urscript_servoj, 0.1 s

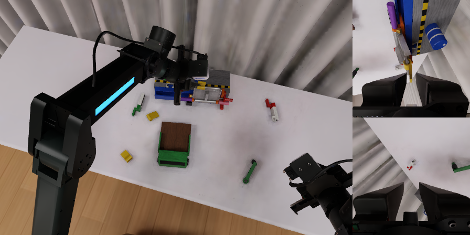R joints -13 63 35 -16 -6 -63, 315 -301 201, 71 -3 -70, -55 60 -58, 24. L joints -15 136 110 -32 36 66, 528 16 156, 27 -68 -68, 96 11 27, 14. Camera 149 6 763, 38 7 -92, 20 -98 0
servoj([-0.2352, 1.1061, 0.6062, -0.2876, -0.1090, -1.0984]) # right
rq_move(182) # right
servoj([-0.2599, 2.3710, 1.9198, -0.5538, 0.6278, 1.1460]) # left
rq_move(214) # left

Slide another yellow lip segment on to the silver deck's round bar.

rq_move(180) # right
servoj([-0.2519, 2.3544, 1.9069, -0.5642, 0.6315, 1.1557]) # left
rq_move(215) # left
